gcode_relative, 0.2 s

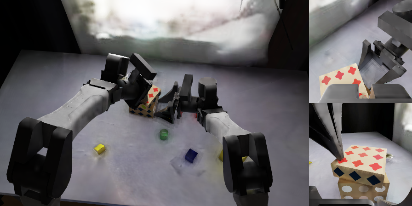R 540 71 16, 9 98 -17, 100 -9 -2, 60. L 504 116 101, 56 -54 -63, -70 -71 -1, 0. Camera -4 2 834, 57 9 -82, 17 -99 1

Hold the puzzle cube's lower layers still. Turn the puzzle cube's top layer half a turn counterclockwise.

T1 G91 G1 X0.3 Y1.1 Z0.2 A0.0 B0.0 C0.0 S59.4
T2 G91 G1 X9.0 Y-11.8 Z-2.7 A0.0 B0.2 C-0.2 S0.0
